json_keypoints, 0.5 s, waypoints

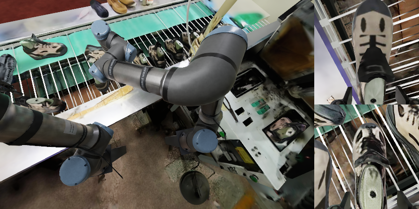R 608 99 137, 26 -3 -97, -12 -99 0, 69. L 415 664 144, -1 -21 -98, 100 -2 0, 66. Camera 65 -7 757, 30 -16 -94, -19 -98 10
{"right": {"points": [577.5, 103.4, 253.2, 613.6, 143.6, 137.1, 602.8, 54.9, 137.4]}, "left": {"points": [415.6, 688.8, 261.3, 457.7, 663.3, 143.8, 372.1, 664.6, 144.0]}}

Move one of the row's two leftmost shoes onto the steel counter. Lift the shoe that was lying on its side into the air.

{"right": {"points": [605.7, 99.5, 193.3, 642.2, 137.8, 77.3, 630.5, 52.5, 77.5]}, "left": {"points": [415.6, 689.5, 203.3, 455.2, 663.5, 85.8, 373.9, 665.4, 86.1]}}
